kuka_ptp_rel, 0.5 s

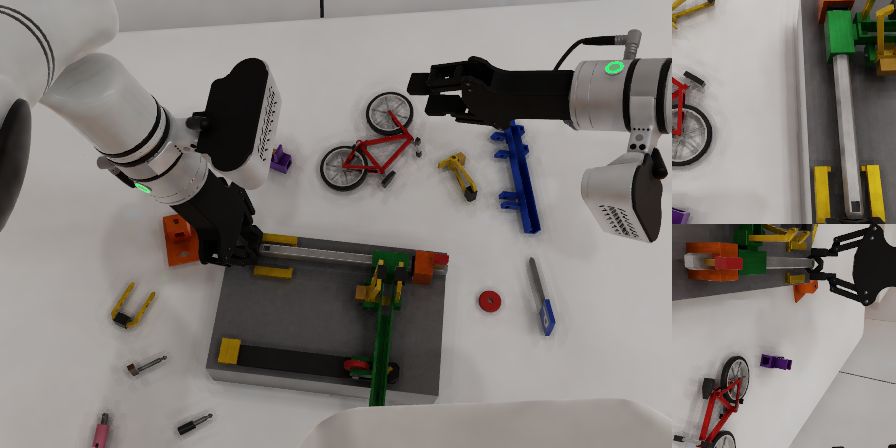R joints 32 91 -105 -56 113 52 177, 477 -94 184, 42 77 -48, 5 51 86, 32. L joints -96 -101 63 -36 135 59 -62, 392 92 73, -7 -31 -95, -97 22 0, 20. Camera 87 33 753, 42 -4 -91, -10 -100 0

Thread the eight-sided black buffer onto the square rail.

R: GRIP(32.6)
L: PTP_REL {A1 -0.31, A2 0.39, A3 -0.11, A4 -1.03, A5 -0.20, A6 -0.21, A7 0.61}
L: GRIP(0.0)
